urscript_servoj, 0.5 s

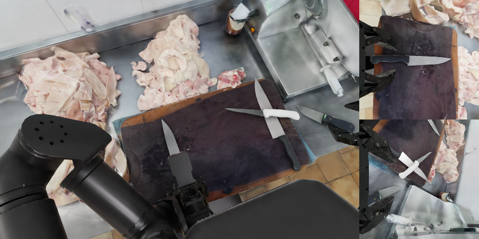R joints 43 -19 -58 -130 -7 36 71, 245 -478 143, 64 31 -70, 45 -89 2, 95. L joints -92 12 -140 -153 127 -61 85, 194 33 90, 32 -1 -95, -1 -100 1, 56. Camera 169 56 807, 31 -10 -95, -31 -95 0
servoj([0.7518, -0.3283, -1.0054, -2.2747, -0.1289, 0.6342, 1.2334]) # right
rq_move(0) # right
servoj([-1.6116, 0.2179, -2.4506, -2.6627, 2.2183, -1.0636, 1.4803]) # left
rq_move(105) # left

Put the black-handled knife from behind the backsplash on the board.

servoj([1.0777, -0.8104, -0.9505, -1.8581, -0.2499, 0.3323, 1.1112]) # right
